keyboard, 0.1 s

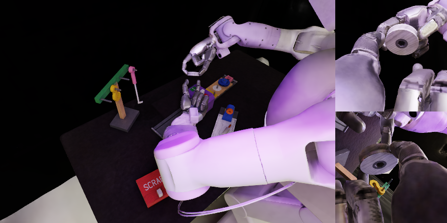R 109 490 647, -17 66 -73, 83 -31 -47, 45, tips -60 -67 199, -56 -121 199, -28 -77 100, -9 -79 93, 10 -87 83. L 107 510 611, 8 -78 63, 76 45 47, 59, tips -58 62 199, -56 131 200, -23 75 103, -3 77 97, 16 85 87. Camera 703, 0 75 66, 100 1 0

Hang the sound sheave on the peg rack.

R> x45 L> r3 w3 z3
